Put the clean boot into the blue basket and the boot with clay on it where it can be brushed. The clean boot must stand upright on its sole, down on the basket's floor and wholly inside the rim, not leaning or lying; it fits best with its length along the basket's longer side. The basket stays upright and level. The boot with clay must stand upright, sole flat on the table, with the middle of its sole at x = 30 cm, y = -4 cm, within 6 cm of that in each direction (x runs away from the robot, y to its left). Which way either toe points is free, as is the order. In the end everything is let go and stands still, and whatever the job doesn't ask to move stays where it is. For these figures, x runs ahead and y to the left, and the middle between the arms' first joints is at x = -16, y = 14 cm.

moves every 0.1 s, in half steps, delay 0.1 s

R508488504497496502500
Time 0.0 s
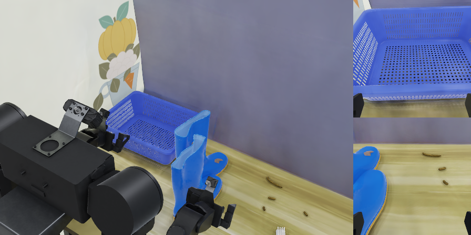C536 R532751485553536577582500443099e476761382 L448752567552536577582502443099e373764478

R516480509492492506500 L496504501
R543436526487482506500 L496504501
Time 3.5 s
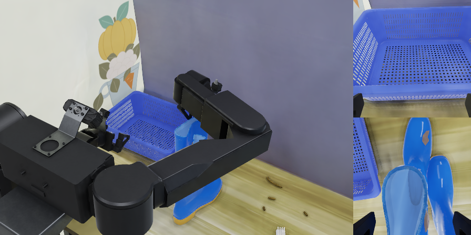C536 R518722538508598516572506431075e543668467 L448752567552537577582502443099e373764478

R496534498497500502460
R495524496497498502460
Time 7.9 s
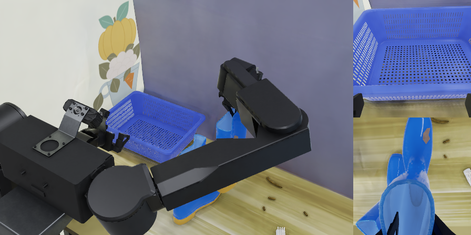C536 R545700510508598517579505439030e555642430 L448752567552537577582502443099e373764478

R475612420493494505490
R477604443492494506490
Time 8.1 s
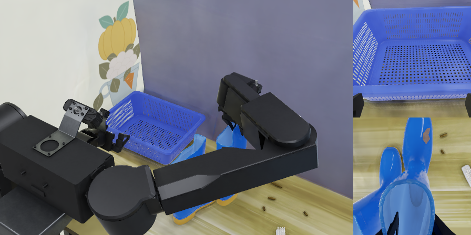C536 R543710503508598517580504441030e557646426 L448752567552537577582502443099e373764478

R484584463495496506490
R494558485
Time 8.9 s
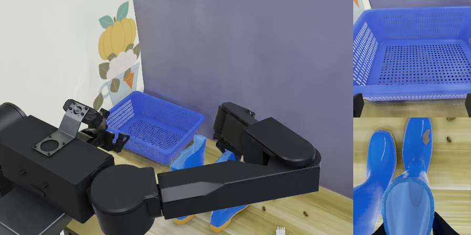C536 R541723500506598517582505443055e560656425 L448752567552537577582502443099e373764478

R504520488495504503515
R502520486495502503500
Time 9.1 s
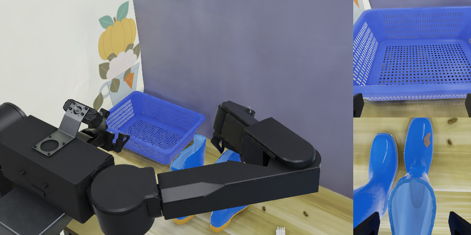C536 R541723500506598517582505443068e560656425 L448752567552537577582502443099e373764478

R502520486495502503500
R502518489
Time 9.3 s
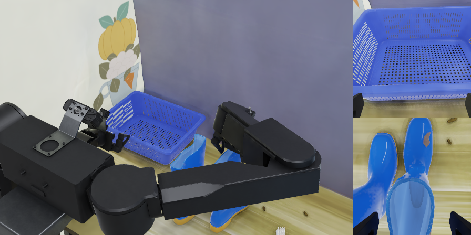C536 R541724499505599516582505442069e560657424 L448752567552537577582502443099e373764478

R501512494
R500506497
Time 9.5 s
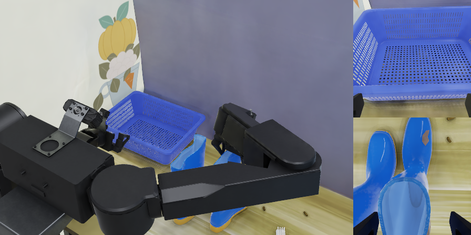C536 R541724499505599515581505442069e561657424 L448752567552537577582502443099e373764478

R502504499
hold
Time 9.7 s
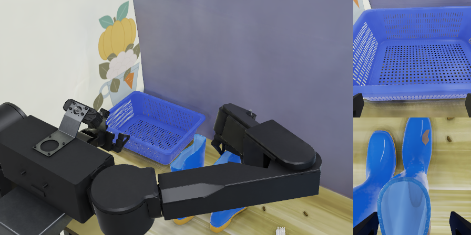C536 R541725499505599515581505442069e561657424 L448752567552537577582502443099e373764478

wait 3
R500488497500502500531
R499474496500502500531
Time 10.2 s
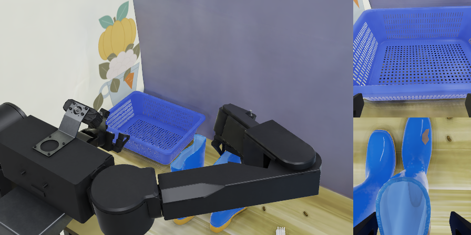C536 R541725499505599515581505442075e561657424 L448752567552537577582502443099e373764478

R497436492502500499519
R497400492
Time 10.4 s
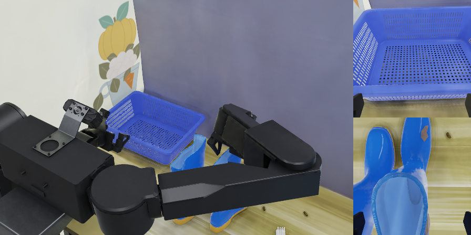C536 R541723497503599512581504441099e560655423 L448752567552537577582502443099e373764478

R483384497508494494500
R469392495509492496500
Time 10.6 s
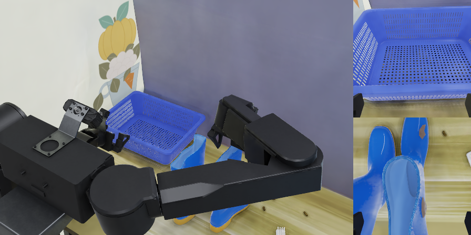C536 R541712496505599514581504441099e559650421 L448752567552537577582502443099e373764478

R432420497510482493500
R409436503515476487500
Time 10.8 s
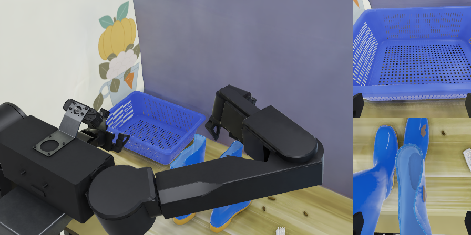C536 R537705495506599516581504442099e558646420 L448752567552537577582502443099e373764478

R380474506517466486500
R365498509521462485500
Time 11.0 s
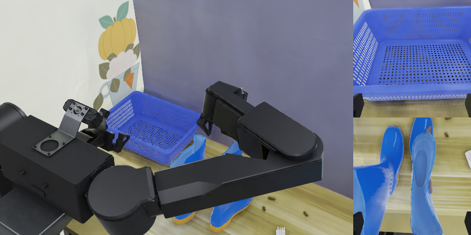C536 R529701496510597523585503448099e557645422 L448752567552537577582502443099e373764478

R375524502520468491500
R389544495518472495500
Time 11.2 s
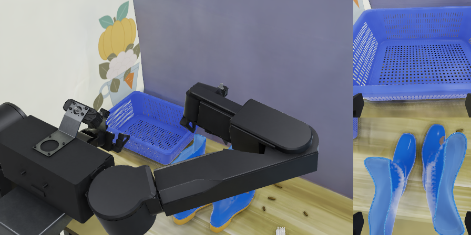C536 R518703497512594532590503456099e557648429 L448752567552537577582502443099e373764478

R421534495512480496500
R441518495509482499500
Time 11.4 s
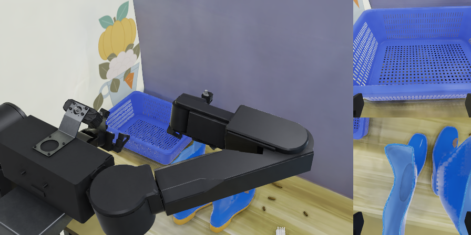C536 R511708495511593535592504460099e557653434 L448752567552537577582502443099e373764478

R468502503507490500500
R481498504504492499500
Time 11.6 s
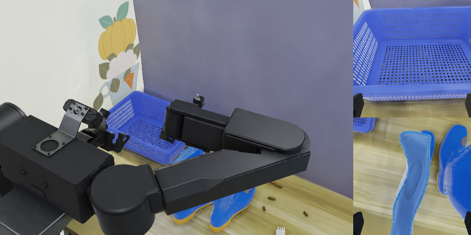C536 R509709495511592537592504462100e557655436 L448752567552537577582502443099e373764478

R487494506503494498500
R489492505503494498500
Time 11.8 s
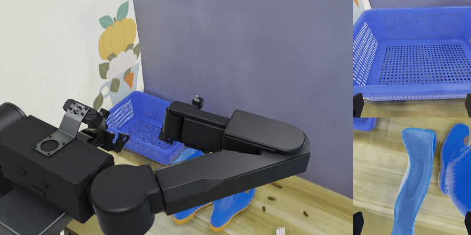C536 R509709495511592537592505462100e557656436 L448752567552537577582502443099e373764478

R487492506503494498500
R489490505503496498500
R491494504
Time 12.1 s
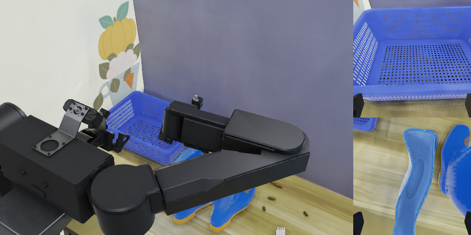C536 R507709496510592537593504464100e557655437 L448752567552537577582502443099e373764478

R497494502
R498496501
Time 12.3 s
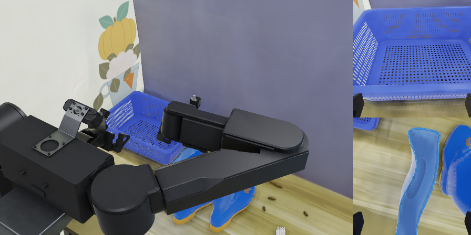C536 R507709496510592538593504464100e557655438 L448752567552537577582502443099e373764478

R498496501
R498496501
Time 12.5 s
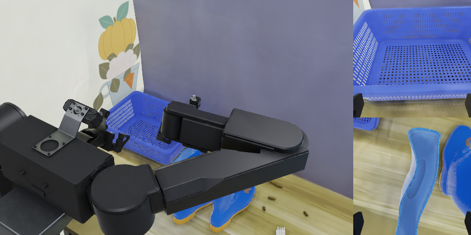C536 R507709495510592538593504464100e557655438 L448752567552537577582502443099e373764478

R500496503
R501496502
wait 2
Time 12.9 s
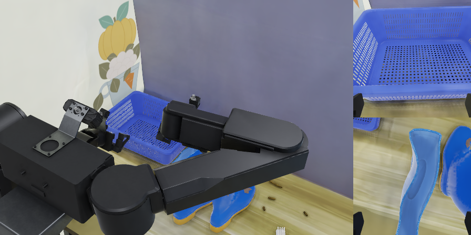C536 R507709496510592538593504464100e557655438 L448752567552537577582502443099e373764478

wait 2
R503510505
R507520510502498499500
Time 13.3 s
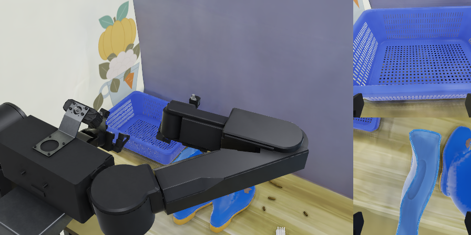C536 R507708496511591539593504464100e557655438 L448752567552537577582502443099e373764478

R514550517499502496489
R521578519495508496489
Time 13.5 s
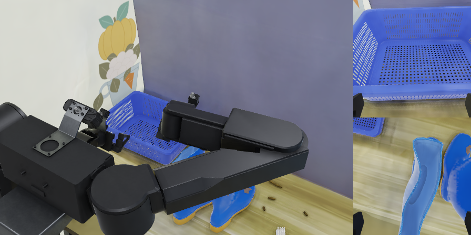C536 R508709499513589544594503466095e557657439 L448752567552537577582502443099e373764478

R517590517490510500482
R514580517492510499489
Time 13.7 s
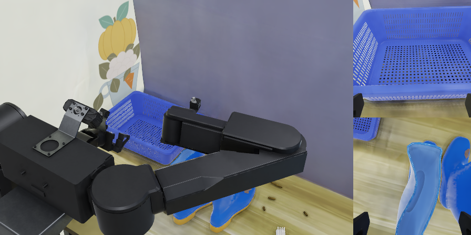C536 R509716501515589542593502464083e557661441 L448752567552537577582502443099e373764478

R512558514494510499488
R507548507493508500495
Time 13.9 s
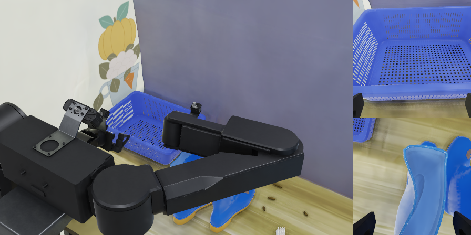C536 R510720503516589542593501463075e557663443 L448752567552537577582502443099e373764478

R507532503494506502477
R506524498494504502480
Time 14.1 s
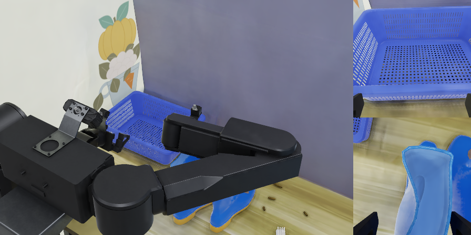C536 R510722504517589541592500461061e556665445 L448752567552537577582502443099e373764478

R505520497494502502490
R505520494496504501500
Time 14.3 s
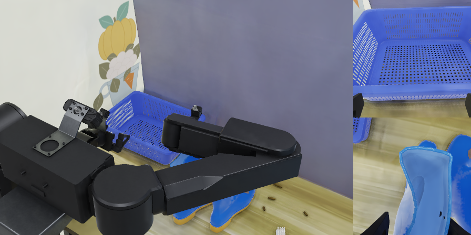C536 R510723504517590541592500461049e556665445 L448752567552537577582502443099e373764478

R507518495
R504518495
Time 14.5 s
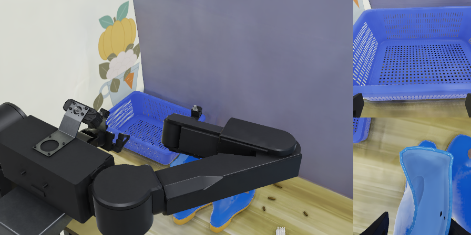C536 R511723504517590541592500461049e556666445 L448752567552537577582502443099e373764478

R502514496497502502460
R503508498497502502460
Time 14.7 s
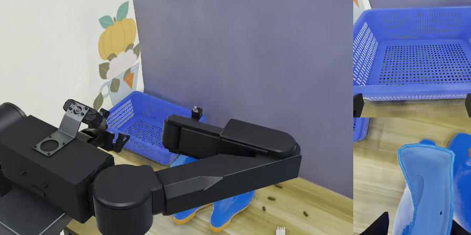C536 R511724503517590540592500460038e556666445 L448752567552537577582502443099e373764478

R503506498498502501463
R503506498498500501467
